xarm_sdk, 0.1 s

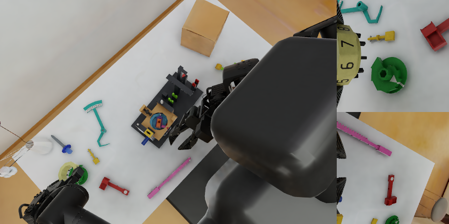R 158 63 206, -2 72 -70, 93 28 26, 28. L 366 416 132, 39 -26 -89, 22 96 -18, 80. Camera 140 119 1049, 14 -14 -98, -70 -71 0
right.set_servo_cartesian([158.2, 63.1, 205.7, 159.9, -41.9, 120.6])
right.set_gripper_position(256)
left.set_servo_cartesian([366.4, 415.6, 132.5, -168.4, 25.3, 171.8])
left.set_gripper_position(718)

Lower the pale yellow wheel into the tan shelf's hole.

right.set_servo_cartesian([164.7, 84.2, 234.5, 159.3, -33.8, 136.4])
right.set_gripper_position(264)
left.set_servo_cartesian([329.6, 367.6, 145.3, -164.3, 22.0, 160.9])
left.set_gripper_position(552)
